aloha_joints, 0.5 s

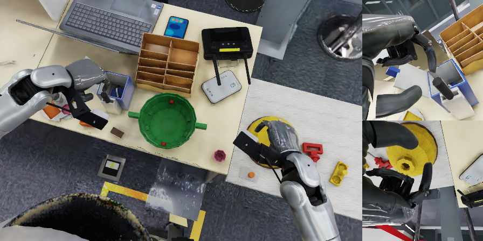R joints -16 -38 27 -104 25 15 22, 402 -250 179, 2 35 -94, 98 18 9, 29, tips 66 128 79, 21 158 113, 8 114 53, -11 115 52, -33 111 53. L joints -40 40 -42 -98 -49 -40 -8, 410 244 192, 0 0 -100, -69 72 -1, 30, tips 47 -111 95, 15 -142 116, -6 -101 57, -21 -103 55, -45 -99 55. Camera 157 -85 1002, 28 7 -96, 26 -97 0
[-0.694, 0.696, -0.735, -1.717, -0.849, -0.705, -0.131, 0.36, 0.047, -0.111, 0.095, 0.015, -0.142, 0.116, -0.006, -0.101, 0.057, -0.021, -0.103, 0.055, -0.045, -0.099, 0.055, -0.280, -0.657, 0.476, -1.810, 0.430, 0.265, 0.388, 0.33, 0.066, 0.128, 0.079, 0.021, 0.158, 0.113, 0.008, 0.114, 0.053, -0.011, 0.115, 0.052, -0.033, 0.111, 0.053]

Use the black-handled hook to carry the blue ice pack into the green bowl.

[-0.689, 0.638, -0.772, -1.621, -0.895, -0.647, -0.122, 0.41, 0.046, -0.112, 0.094, 0.015, -0.142, 0.115, -0.006, -0.101, 0.057, -0.021, -0.103, 0.055, -0.045, -0.099, 0.055, -0.280, -0.657, 0.476, -1.810, 0.430, 0.265, 0.388, 0.37, 0.066, 0.128, 0.079, 0.021, 0.157, 0.113, 0.008, 0.114, 0.053, -0.011, 0.115, 0.052, -0.033, 0.111, 0.053]
